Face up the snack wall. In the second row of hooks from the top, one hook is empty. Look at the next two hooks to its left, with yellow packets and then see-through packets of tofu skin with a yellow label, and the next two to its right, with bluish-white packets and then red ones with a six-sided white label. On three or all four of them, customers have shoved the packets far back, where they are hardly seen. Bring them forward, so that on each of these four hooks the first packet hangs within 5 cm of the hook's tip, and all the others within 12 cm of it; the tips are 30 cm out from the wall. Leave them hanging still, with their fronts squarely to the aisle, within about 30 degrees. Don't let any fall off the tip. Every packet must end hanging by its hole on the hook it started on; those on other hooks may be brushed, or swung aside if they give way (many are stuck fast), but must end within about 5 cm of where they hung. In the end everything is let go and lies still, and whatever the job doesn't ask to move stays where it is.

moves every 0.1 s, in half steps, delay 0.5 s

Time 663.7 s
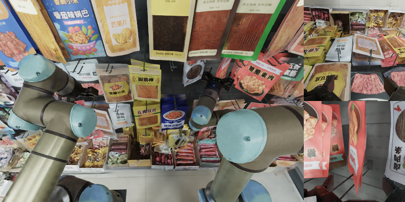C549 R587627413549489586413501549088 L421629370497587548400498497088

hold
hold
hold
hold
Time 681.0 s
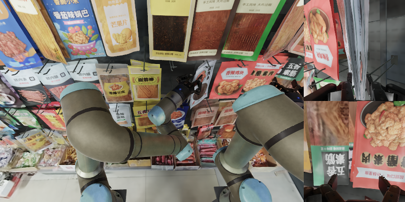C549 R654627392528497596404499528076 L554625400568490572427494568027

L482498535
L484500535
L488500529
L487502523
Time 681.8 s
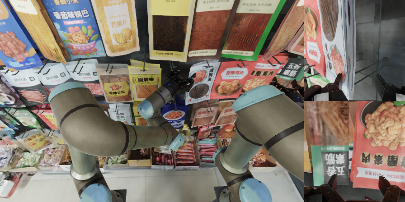C549 R654627392528497596404499528076 L544625408570490570429499571062

L469504402500502500525
L473506408500500498519
L485504443500500498519
L495500478500500500506
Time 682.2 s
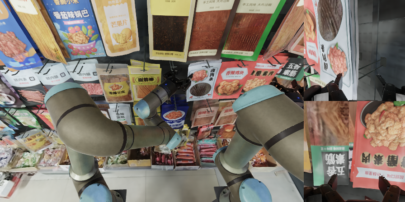C549 R654627392528497596404499528076 L540625406571490570430499571062

hold
hold
hold
hold
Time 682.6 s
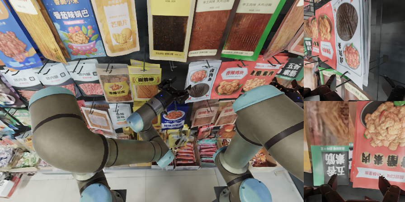C549 R654627392528497596404499528076 L534626388571490569430499572087

hold
hold
hold
hold
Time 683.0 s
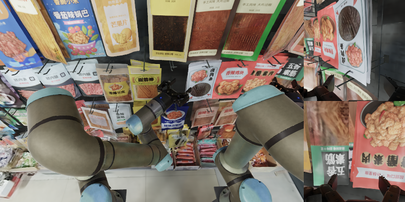C549 R654627392528497596404499528076 L535626388572490569431499572087

hold
hold
hold
hold
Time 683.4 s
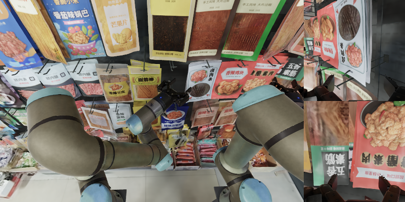C549 R654627392528497596404499528076 L535626388572490569430499572087

hold
hold
hold
hold
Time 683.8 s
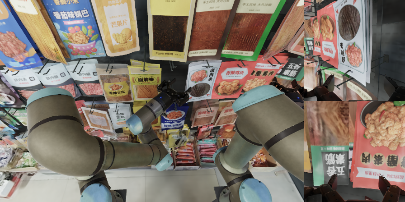C549 R654627392528497596404499528076 L535626388572490569430499572087

hold
hold
hold
hold
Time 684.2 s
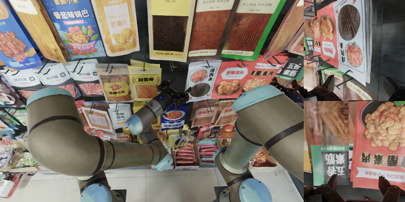C549 R654627392528497596404499528076 L535626388572490569430499572087

hold
hold
hold
hold
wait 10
done
